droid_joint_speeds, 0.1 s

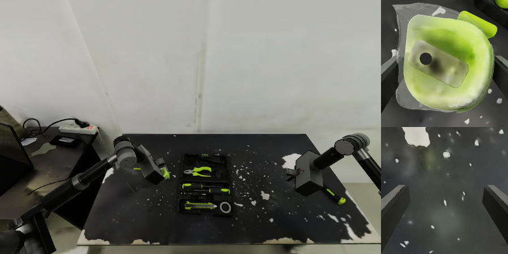R joints 126 -44 -113 -97 62 104 -40, 491 -436 100, 8 14 -99, 90 -44 1, 51. L joints -113 -80 145 -108 -25 92 -4, 544 131 97, 18 -28 -94, -84 -54 0, 58. Torso joints 568. Base. Camera 143 -1 774, 73 -1 -69, 0 -100 1

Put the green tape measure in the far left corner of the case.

[0.00, 0.22, 0.12, 0.39, -0.09, 0.00, 0.10, 0.39, -0.16, -0.80, 0.06, 0.84, 0.81, 0.09, -1.25, 0.46, 0.000, 0.000, 0.000, 0.00]
